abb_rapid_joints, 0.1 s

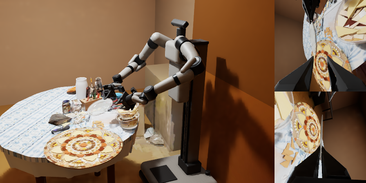R joints -24 40 -44 -100 -37 -15 -8, 517 0 187, 56 78 -29, 38 7 92, 3. L joints -41 70 -58 -102 -13 -23 -11, 476 169 201, 51 -67 -54, -61 16 -77, 36. Camera 922 1696 870, -33 -88 -34, -94 35 0
T_ROB_R: MoveAbsJ [-23.6,40.4,-44.1,-99.8,-36.8,-14.8,-8.0], vmax, fine, tool0;
T_ROB_R: g_MoveTo 3.1;
T_ROB_L: MoveAbsJ [-40.8,69.7,-58.5,-101.7,-12.7,-22.8,-10.8], vmax, fine, tool0;
T_ROB_L: g_MoveTo 35.6;

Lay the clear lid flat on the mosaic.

T_ROB_R: MoveAbsJ [-23.9,39.0,-44.1,-98.6,-37.4,-15.1,-8.5], vmax, fine, tool0;
T_ROB_R: g_MoveTo 0.0;
T_ROB_L: MoveAbsJ [-38.9,66.8,-56.0,-97.7,-15.4,-26.7,-8.3], vmax, fine, tool0;
T_ROB_L: g_MoveTo 36.3;
